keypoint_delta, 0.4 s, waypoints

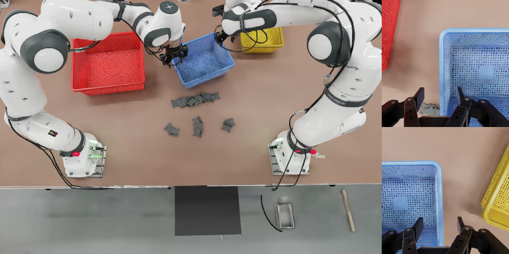R 190 978 776, 0 100 1, 91 0 41, 62. L -80 982 651, 0 100 -2, 91 1 42, 61. Camera 1128, 0 95 30, 100 0 0

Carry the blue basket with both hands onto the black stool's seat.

R499507499503501502495501498 L502507501502500506494500501
